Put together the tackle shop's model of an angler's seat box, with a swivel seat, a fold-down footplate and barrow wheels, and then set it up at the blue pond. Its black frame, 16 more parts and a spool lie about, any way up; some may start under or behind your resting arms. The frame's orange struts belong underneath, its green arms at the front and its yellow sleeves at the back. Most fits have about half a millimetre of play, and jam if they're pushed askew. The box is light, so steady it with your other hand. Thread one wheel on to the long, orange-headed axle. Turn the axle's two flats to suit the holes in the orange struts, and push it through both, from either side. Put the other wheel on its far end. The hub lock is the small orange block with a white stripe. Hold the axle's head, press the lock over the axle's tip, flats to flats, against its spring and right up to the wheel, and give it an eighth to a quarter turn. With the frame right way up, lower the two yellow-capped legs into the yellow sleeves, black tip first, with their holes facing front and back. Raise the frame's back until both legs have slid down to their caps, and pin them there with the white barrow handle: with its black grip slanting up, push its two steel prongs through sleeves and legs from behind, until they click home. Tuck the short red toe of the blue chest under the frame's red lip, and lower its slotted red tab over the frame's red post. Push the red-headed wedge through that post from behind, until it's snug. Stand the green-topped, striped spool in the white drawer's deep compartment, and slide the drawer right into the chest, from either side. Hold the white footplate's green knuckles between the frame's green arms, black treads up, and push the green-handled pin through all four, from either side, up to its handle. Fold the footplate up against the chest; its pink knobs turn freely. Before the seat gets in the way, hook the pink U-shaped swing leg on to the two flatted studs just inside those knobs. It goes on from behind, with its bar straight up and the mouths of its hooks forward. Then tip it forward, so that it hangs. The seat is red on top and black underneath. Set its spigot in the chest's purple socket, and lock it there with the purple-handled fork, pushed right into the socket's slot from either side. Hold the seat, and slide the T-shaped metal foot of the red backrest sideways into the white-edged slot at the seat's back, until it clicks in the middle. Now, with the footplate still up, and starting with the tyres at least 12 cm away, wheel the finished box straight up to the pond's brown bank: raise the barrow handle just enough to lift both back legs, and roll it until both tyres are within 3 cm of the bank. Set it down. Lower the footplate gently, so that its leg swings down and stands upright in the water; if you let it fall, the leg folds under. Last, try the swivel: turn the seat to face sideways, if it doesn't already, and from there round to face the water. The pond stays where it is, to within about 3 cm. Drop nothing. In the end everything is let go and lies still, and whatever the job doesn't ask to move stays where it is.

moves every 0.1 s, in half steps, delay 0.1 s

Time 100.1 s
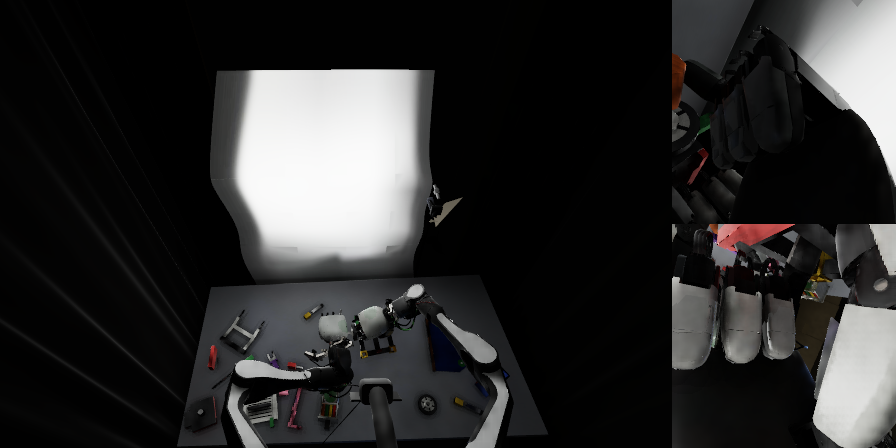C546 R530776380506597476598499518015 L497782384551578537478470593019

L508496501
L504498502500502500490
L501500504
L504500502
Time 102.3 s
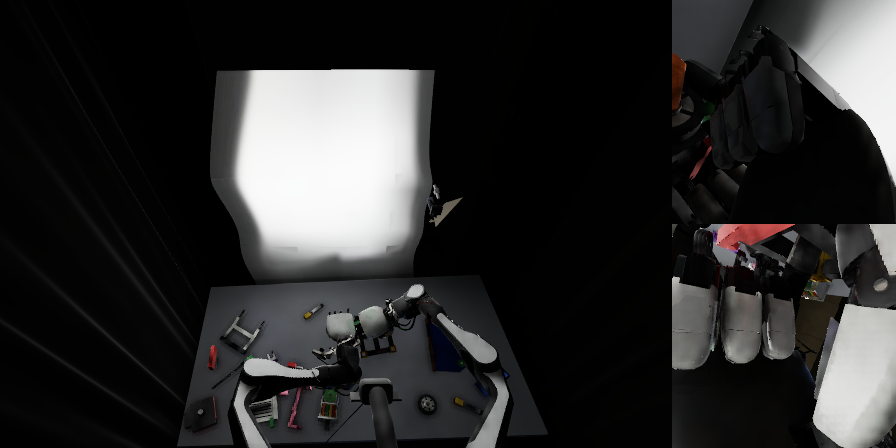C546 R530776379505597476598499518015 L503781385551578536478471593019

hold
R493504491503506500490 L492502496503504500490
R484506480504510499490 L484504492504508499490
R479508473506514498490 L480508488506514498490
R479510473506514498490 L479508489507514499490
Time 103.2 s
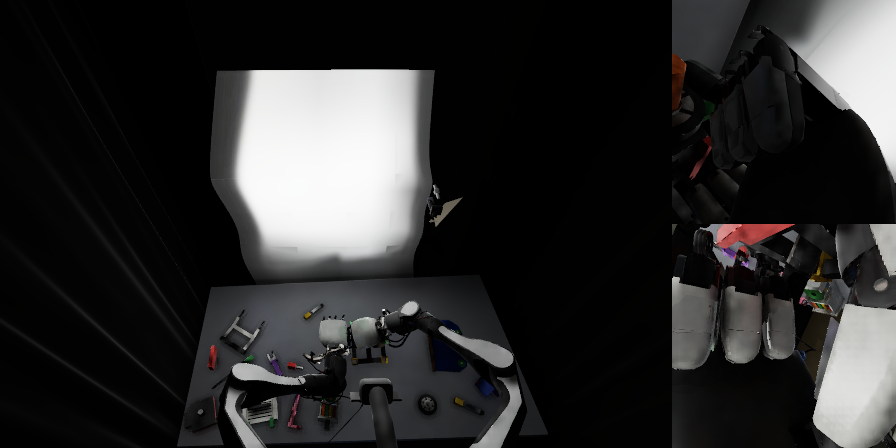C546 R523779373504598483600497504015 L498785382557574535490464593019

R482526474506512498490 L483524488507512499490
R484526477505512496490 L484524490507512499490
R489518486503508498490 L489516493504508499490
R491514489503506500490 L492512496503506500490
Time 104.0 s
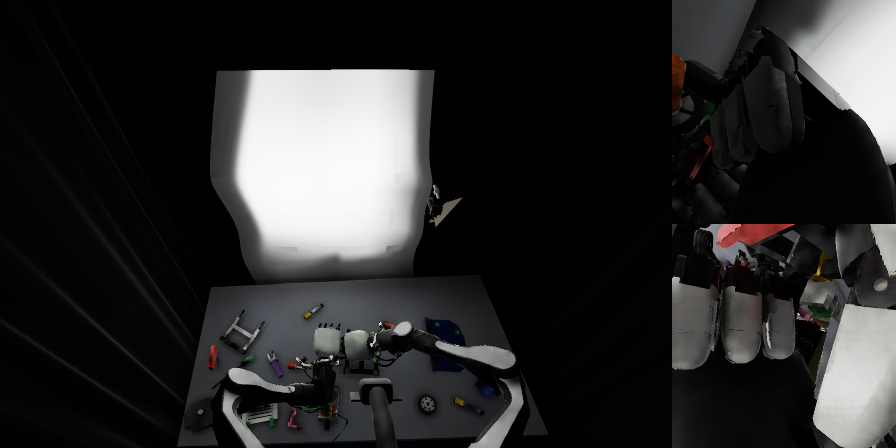C546 R518786367504599488600495493015 L494791379562572532500459591019

R495510494503504500490 L498510497
R495510494 L499510496502504499490
R497510492 L499508496
R495510494502502499490 L499508496502504499490
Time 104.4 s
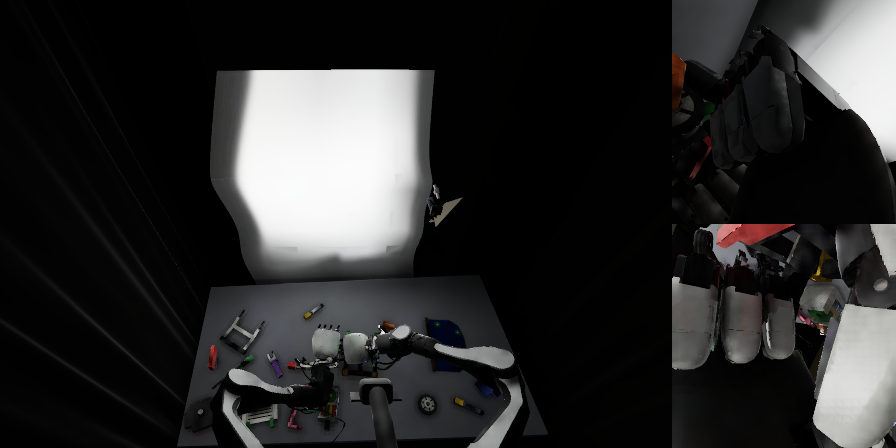C546 R517788366503599489599496491015 L493793379563571532502458591019

R496508495 L499506496
R498504497 L500504497
L502502496
L502502496
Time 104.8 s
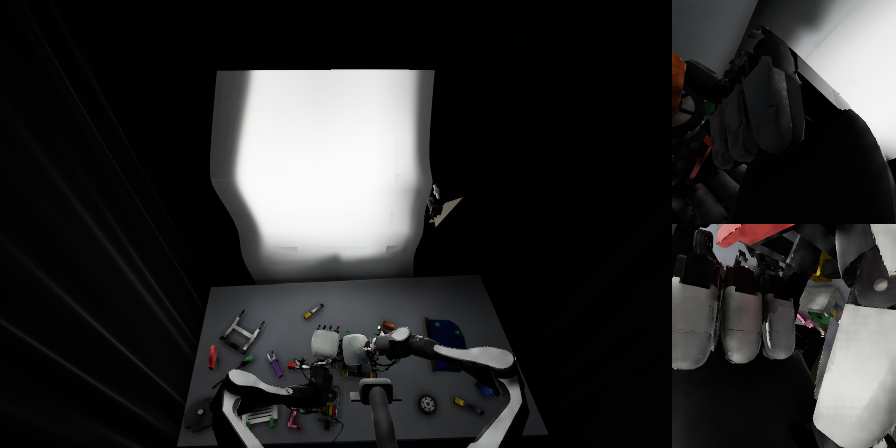C546 R517789365503599490599496489015 L493793379563571532503457590019

L502502496
L502502496
hold
R499502498500500500518
R499502498500500500518
R500500500500500500515
R502500499500500500509
R503500500500500500507
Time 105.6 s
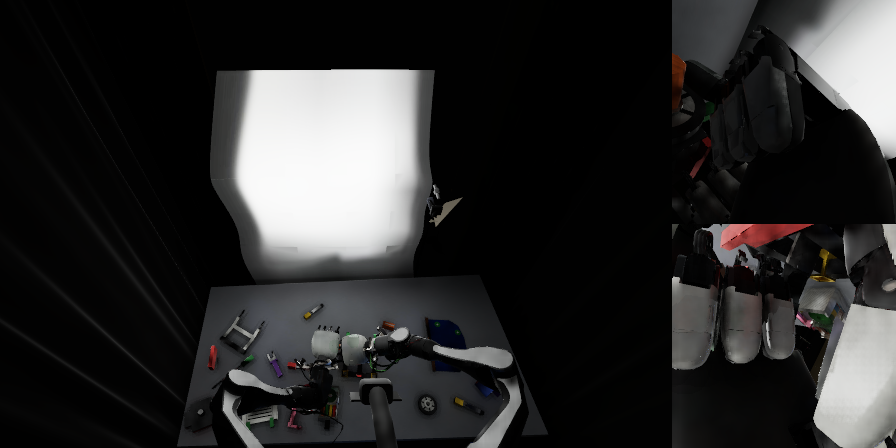C546 R516789365503599490599496490021 L493793379564570531504457590019

R503500500500500500505
R503500500500500500505
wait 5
R505472473501496504500
R509444447503492508500
R532452437506486513500
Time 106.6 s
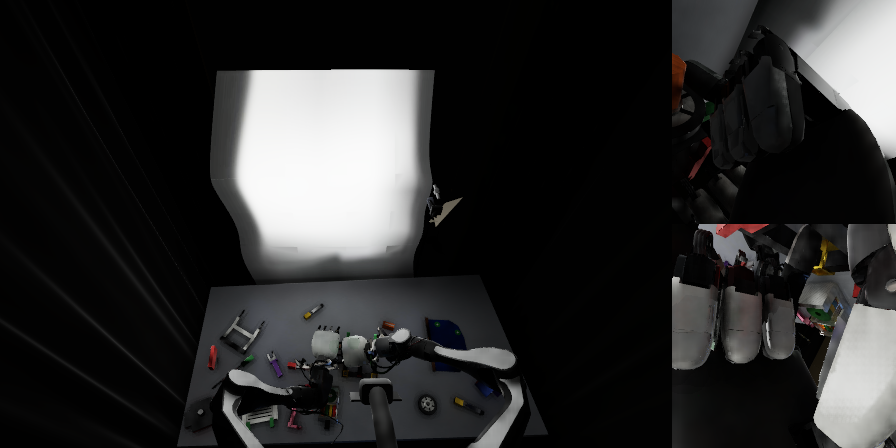C546 R516786362502600491600497492023 L493793379564570531504457590019

R550472448508484519500
R574496455505494516515
R583506460506500513515
R584508461507506512524
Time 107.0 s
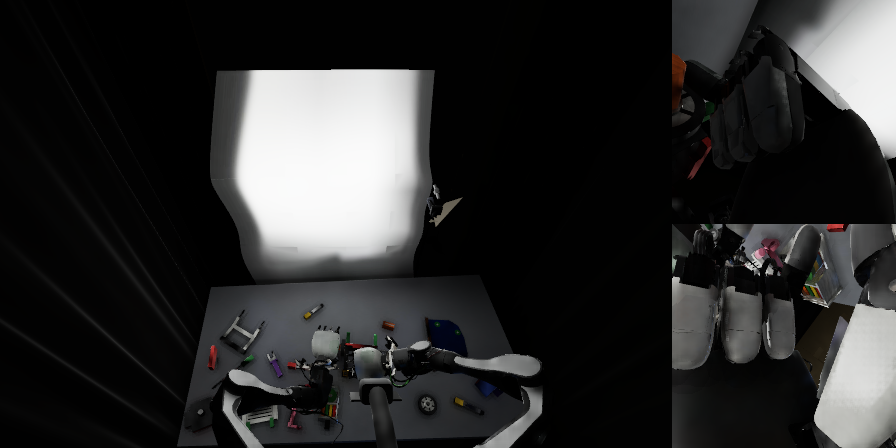C546 R521781353490599497599510502026 L493793379564570531504457590019

R578508456510508513520
R575508453510514510527
R574510452511518507522
R574510452511524501528
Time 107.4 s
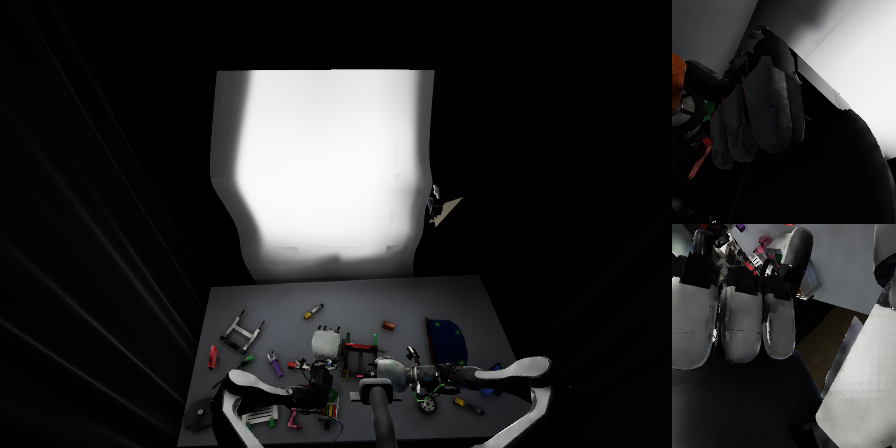C546 R537782347480597510598520497048 L493793379564570531504457590019

R570510450512526499522
R563508448512530493515
R559508448511532491510
R549508449510532490507
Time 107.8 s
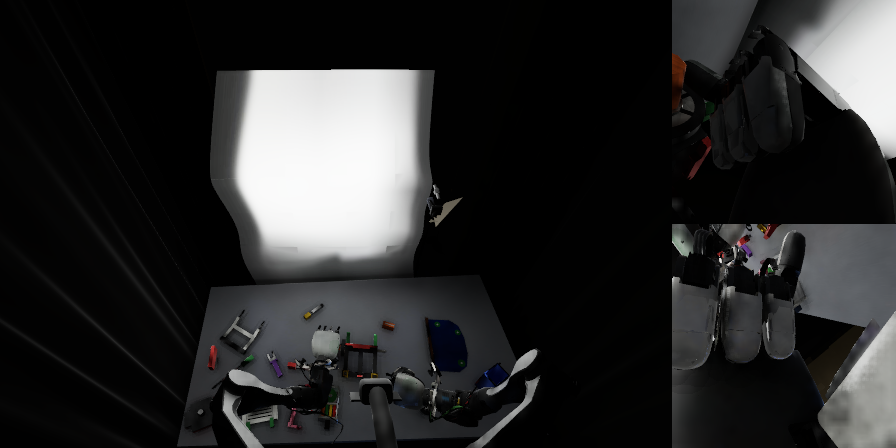C546 R551783340486595527596519481067 L493793379564570531504457590019

R545508454510532487505
R538510455507532487505
R534510456506532485500
R529510459506528485500
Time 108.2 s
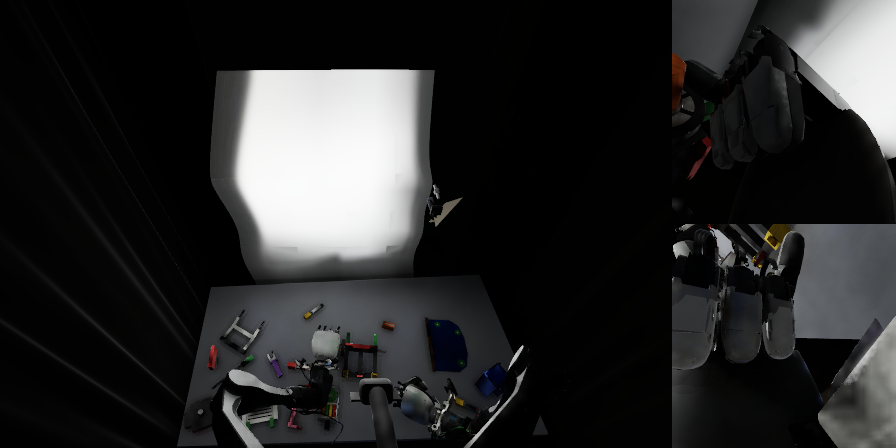C546 R561784335505592539592511461069 L493793379564570531504457590019

R523510464506524485500
R513510472503518490500
R505516481499512496500
R505518491499506496500
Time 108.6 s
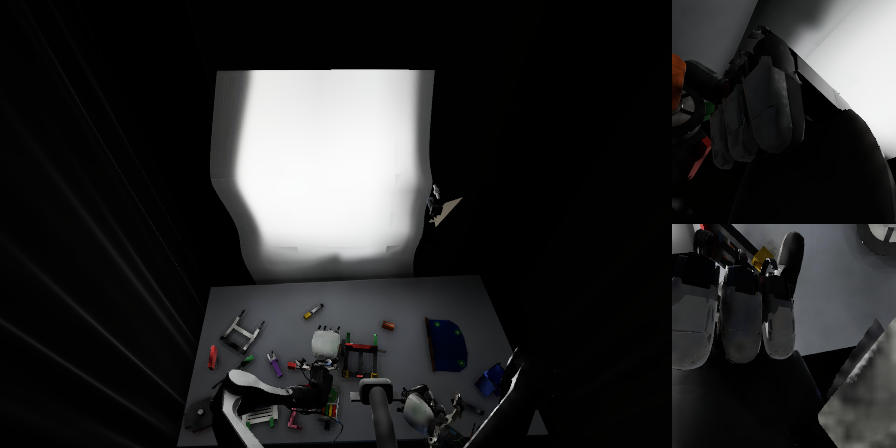C546 R567785330521588542586504449069 L493793379564570531504457590019

R508518497500504497500
R506516498500504497500
R509514498502504496500
R507514499502502496500
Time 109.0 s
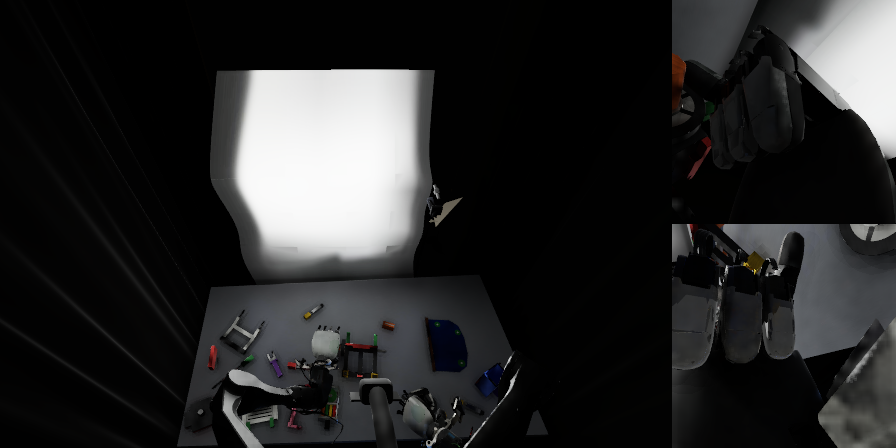C546 R568788329525588541584502446069 L493793379564570531504457590019

R507514499502502496500
R507512499
R503508500
hold
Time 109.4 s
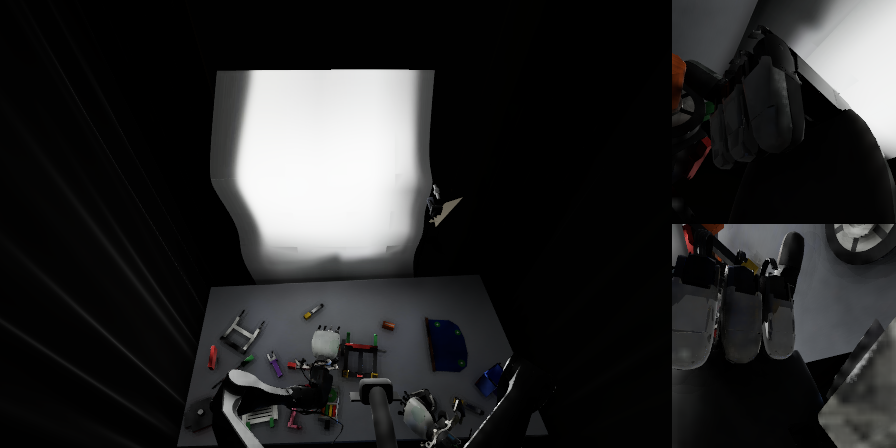C546 R569790329527587542583500445069 L493793379564570531504457590019

hold
hold
R501512504
R502522506
R503524508
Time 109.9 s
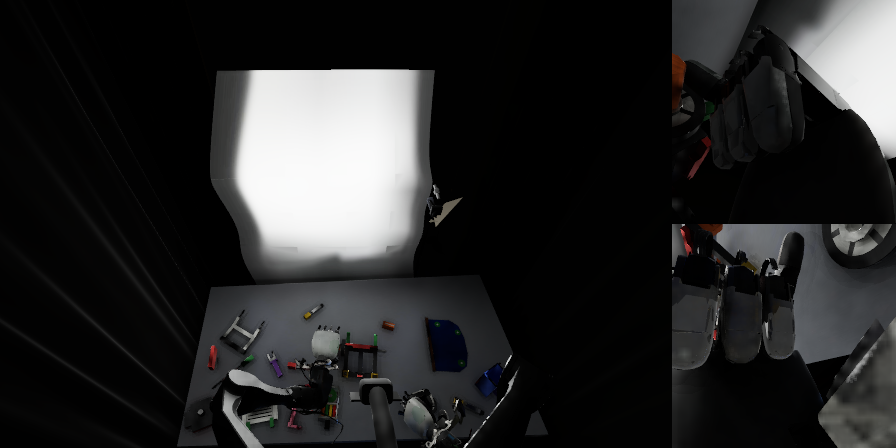C546 R570791329528586542583500445069 L493793379564570531504457590019

R501520507
R499516506
R499516506
R499516506
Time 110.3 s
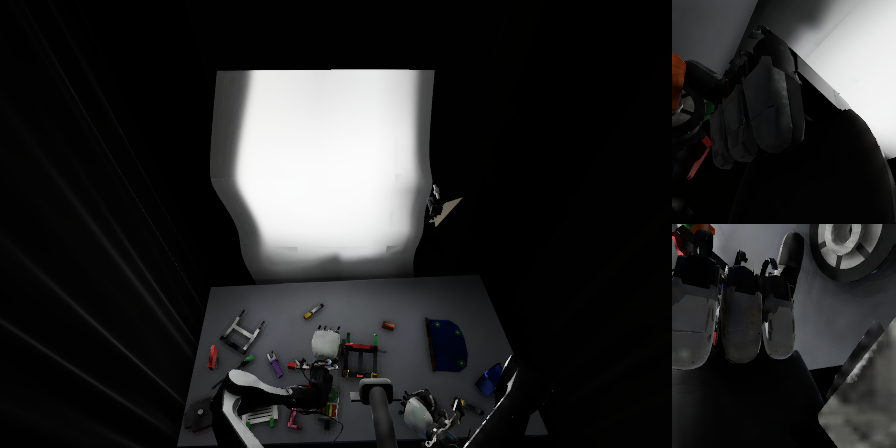C546 R571794330528586542583500445069 L493793379564570531504457590019

R499516506
R498512504
R498506501
hold
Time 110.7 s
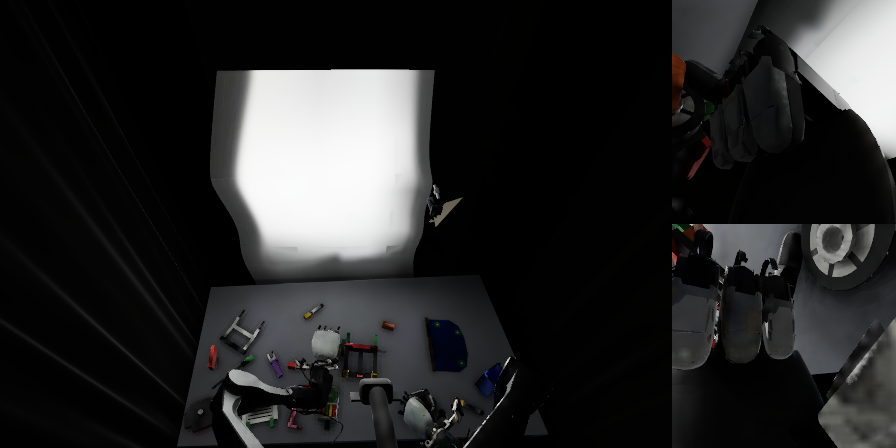C546 R571796331528586542583500445070 L493793379564570531504457590019

R498504501
R498504501
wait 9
R502506499498500501495
R503508498498502501495
R503508498498502501460
R502508499497500500460
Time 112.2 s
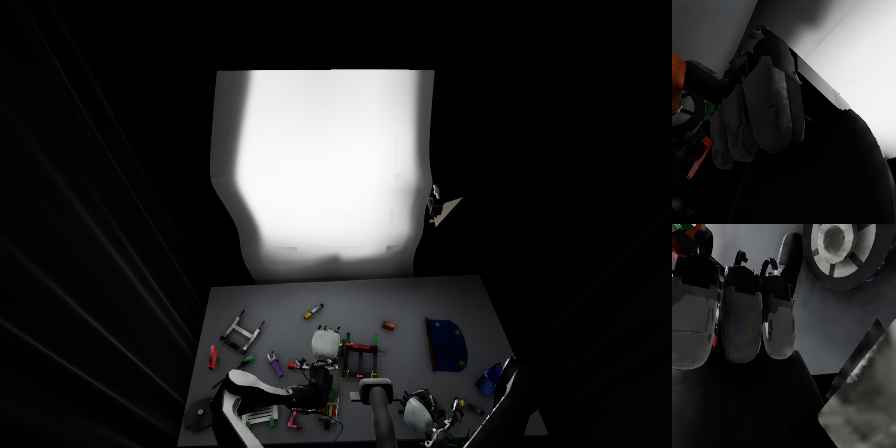C546 R571796331528586542583501444066 L493793379564570531504457590019

R498508501498498501460
R495506504498498501460
R495506504498498501460
R495506504498498501460
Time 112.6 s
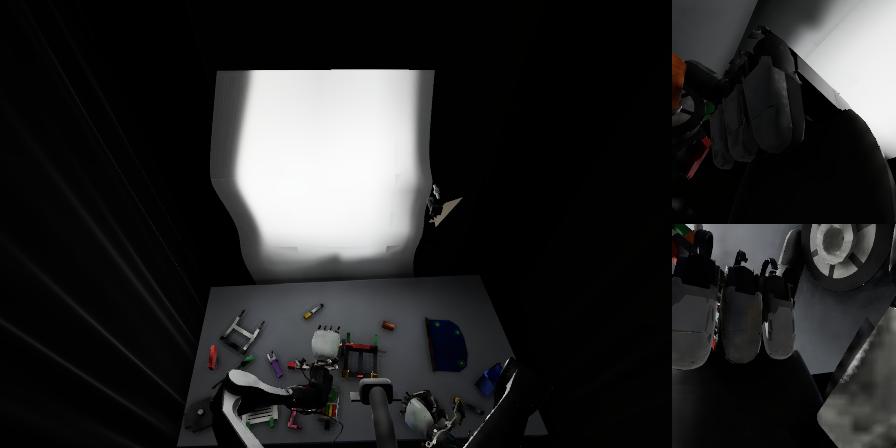C546 R572796330529586542582500443059 L493793379564570531504457590019

R495506504
R495506504
R495506504
R495506504
R495506504
R495506504
R495506504
R495506504
R495506504
R495506504
R495506504
R495506504
R495506504
R492478506493502508490
R490450510490508513490
R485448522488512520490
R484456535489518524490
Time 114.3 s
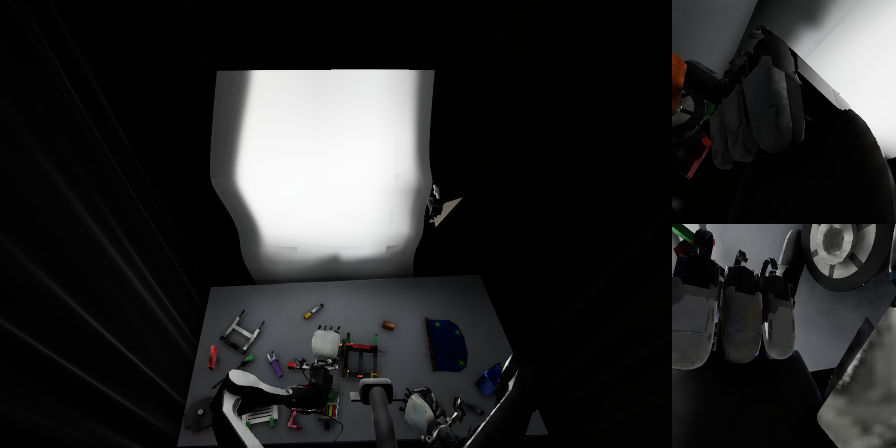C546 R571794331524591535580502440059 L493793379564570531504457590019

R489474544490520526490
R493482549491520525490
R489488547491518525490
R490490546491518525490
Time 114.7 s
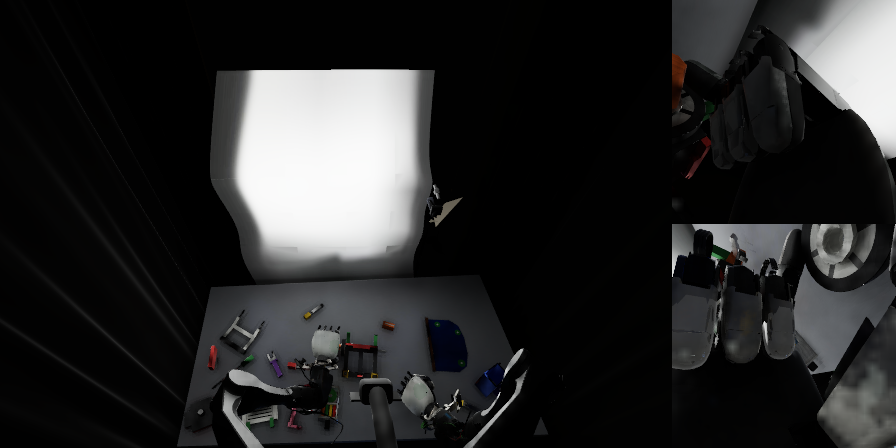C546 R567790337508597522569510429059 L493793379564570531504457590019

R490490546491520525490
R492492545491520525490
R491492543491520527490
R491492543491520527490
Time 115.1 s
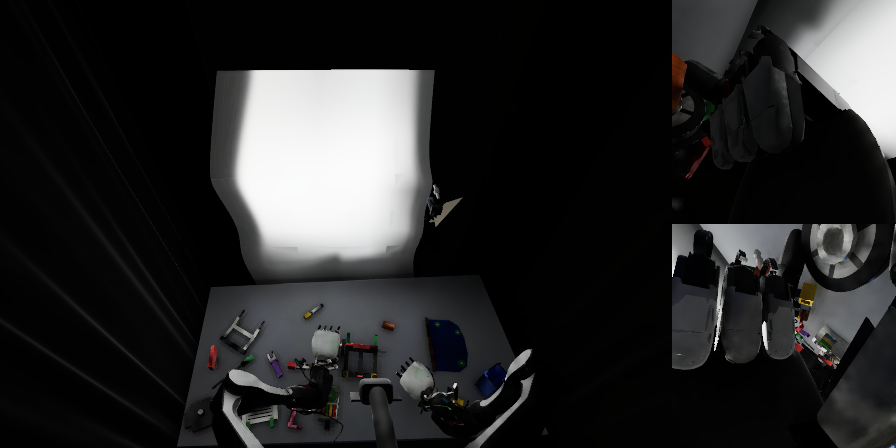C546 R564790344491599512556515418059 L493793379564570531504457590019

R492494542490520526490
R491494540490518526490
R490494539488518527490
R490496539488520527490
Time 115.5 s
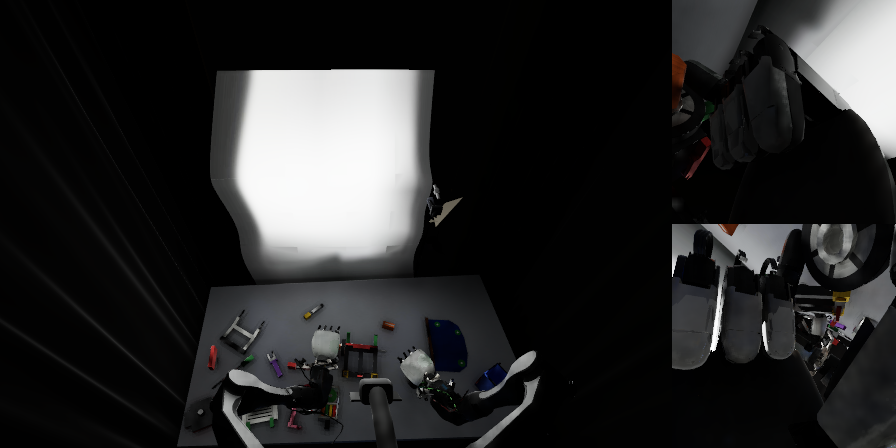C546 R561790350472596505540516410059 L493793379564570531504457590019

R493496539490520526490
R490496539488520527490
R489498537488518527490
R489498534488518527490
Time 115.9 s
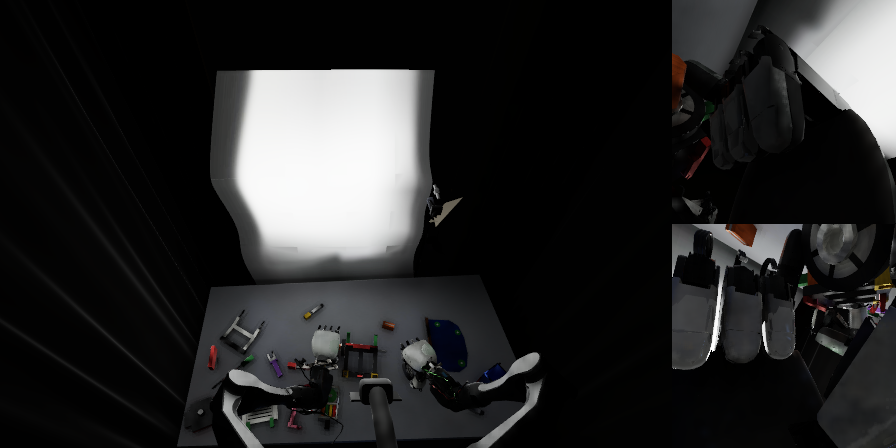C546 R559790356456590501526514404059 L493793379564570531504457590019

R489498534488518527490
R489500534488518527490
R490500533488518527490
R490500533487520528490
